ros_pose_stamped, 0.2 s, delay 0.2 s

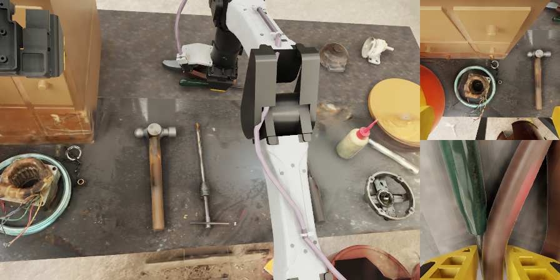R 533 -165 17, 6 0 -100, 99 -12 6, 20. L 278 159 380, 47 1 -88, 2 -100 0, 94. Camera 1 -4 702, 47 -16 -87, -8 -99 14
right_pose: {position: {x: 0.5327, y: -0.1649, z: 0.0167}, orientation: {x: 0.747, y: 0.665, z: 0.020, w: 0.020}}
right_gripper: {position: 0.0201}
left_pose: {position: {x: 0.2776, y: 0.1587, z: 0.3801}, orientation: {x: -0.970, y: -0.008, z: -0.243, w: 0.004}}
left_gripper: {position: 0.0940}

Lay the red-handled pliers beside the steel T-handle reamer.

right_pose: {position: {x: 0.5361, y: -0.1652, z: 0.0500}, orientation: {x: 0.746, y: 0.664, z: 0.034, w: 0.030}}
right_gripper: {position: 0.0000}
left_pose: {position: {x: 0.2776, y: 0.1588, z: 0.3803}, orientation: {x: -0.970, y: -0.008, z: -0.243, w: 0.004}}
